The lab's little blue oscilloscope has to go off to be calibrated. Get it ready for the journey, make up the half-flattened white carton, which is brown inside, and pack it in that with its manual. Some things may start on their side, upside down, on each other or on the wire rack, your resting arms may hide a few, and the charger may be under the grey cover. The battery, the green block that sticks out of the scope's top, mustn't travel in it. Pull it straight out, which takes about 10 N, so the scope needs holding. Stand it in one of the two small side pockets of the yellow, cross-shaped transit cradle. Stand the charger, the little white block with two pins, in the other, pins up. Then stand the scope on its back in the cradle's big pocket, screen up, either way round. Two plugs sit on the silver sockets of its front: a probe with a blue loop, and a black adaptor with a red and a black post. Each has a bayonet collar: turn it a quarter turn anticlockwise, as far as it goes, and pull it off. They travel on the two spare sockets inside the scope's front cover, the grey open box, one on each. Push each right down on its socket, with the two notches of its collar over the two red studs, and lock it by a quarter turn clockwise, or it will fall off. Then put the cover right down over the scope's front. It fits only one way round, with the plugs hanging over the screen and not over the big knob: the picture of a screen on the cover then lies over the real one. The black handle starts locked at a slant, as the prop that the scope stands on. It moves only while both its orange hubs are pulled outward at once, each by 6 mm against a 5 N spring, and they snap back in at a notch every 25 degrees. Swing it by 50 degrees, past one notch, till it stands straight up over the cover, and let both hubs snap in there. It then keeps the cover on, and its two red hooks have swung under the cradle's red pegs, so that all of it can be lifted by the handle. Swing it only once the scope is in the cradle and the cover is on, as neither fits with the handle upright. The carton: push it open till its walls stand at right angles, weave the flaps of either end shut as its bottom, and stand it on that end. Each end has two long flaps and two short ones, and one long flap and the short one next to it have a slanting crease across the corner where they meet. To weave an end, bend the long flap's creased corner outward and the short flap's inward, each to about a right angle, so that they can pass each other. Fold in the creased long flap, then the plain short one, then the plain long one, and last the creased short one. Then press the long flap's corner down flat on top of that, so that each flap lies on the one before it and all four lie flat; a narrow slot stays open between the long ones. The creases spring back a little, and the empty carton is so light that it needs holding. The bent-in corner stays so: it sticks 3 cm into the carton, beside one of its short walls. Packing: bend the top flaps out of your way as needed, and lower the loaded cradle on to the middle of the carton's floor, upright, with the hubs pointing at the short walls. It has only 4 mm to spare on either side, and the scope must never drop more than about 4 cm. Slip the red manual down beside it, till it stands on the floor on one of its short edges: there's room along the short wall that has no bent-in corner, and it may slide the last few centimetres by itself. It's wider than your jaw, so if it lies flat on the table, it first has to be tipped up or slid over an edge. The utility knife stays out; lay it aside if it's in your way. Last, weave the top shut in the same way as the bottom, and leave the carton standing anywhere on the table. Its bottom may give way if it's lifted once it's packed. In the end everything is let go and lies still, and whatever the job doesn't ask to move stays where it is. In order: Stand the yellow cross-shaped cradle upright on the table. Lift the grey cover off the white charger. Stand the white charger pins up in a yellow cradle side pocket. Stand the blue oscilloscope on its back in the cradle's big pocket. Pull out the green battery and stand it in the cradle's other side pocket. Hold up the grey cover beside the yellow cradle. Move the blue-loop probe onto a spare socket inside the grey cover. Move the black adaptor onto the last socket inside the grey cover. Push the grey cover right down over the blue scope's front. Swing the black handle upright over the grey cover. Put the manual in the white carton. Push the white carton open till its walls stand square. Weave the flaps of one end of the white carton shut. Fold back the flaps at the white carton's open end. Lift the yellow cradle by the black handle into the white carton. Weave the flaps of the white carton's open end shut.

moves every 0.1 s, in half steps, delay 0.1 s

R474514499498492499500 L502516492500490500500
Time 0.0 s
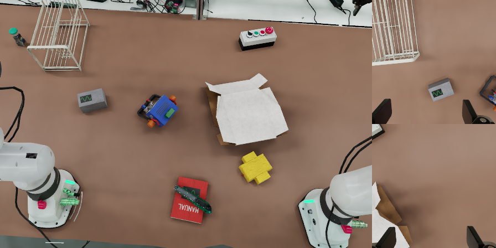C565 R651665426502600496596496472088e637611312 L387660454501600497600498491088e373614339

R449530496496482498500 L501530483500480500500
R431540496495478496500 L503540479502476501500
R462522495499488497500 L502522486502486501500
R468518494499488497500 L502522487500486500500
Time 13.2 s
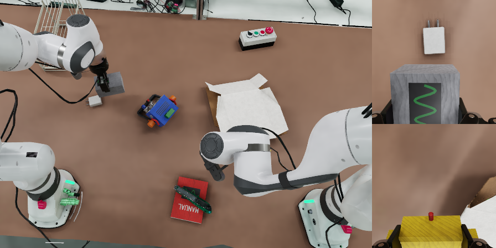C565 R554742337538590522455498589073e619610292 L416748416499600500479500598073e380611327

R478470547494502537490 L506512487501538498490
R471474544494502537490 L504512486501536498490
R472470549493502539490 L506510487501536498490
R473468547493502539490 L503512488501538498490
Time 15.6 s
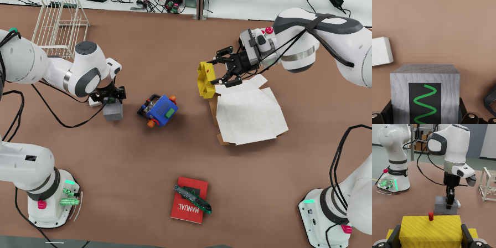C565 R518697398405528485483493598073e620614315 L421762400500600500600500505073e381611329

R473472553484496534490 L503512488503536499490
R474472550485496531490 L504512486503534499490
R478476543487496527490 L504510491500530500490
R480484533491496520490 L503506495500524500490
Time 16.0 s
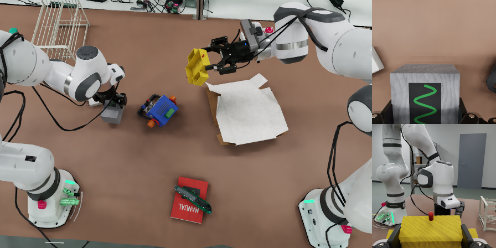C565 R513691408402503481481499598073e611620325 L422764398500600501598500480073e382611330

R490494517496498509490 L502508492500528500490
R497502505 L502510490501534498490
L503514488501532498490
R499506497 L503514488501530498490
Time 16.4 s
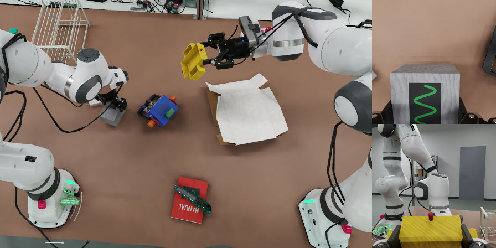C565 R512689410402498480480499598073e608623329 L422766396501600501591500459073e382612331

R499508497 L504514491502526501490
R498508499 L501514494502520501490
R500504500 L499512497500512500490
L498512499
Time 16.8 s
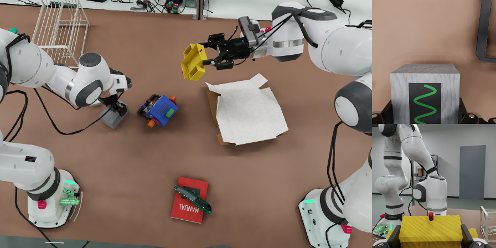C565 R512690410402499480480500598073e608623329 L423769394500600501584500445073e382613333

L499512502
L499516502
L499512502
L499504502
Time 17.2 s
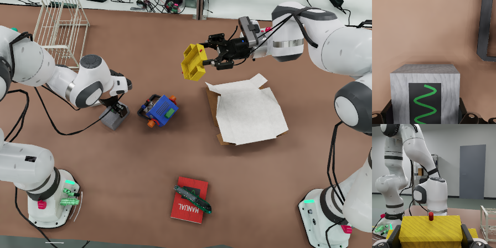C565 R512690410402499480480500598073e608623329 L423771395500600501584500445073e383613336

hold
hold
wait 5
L498502499501500498515
L498502499501500498515
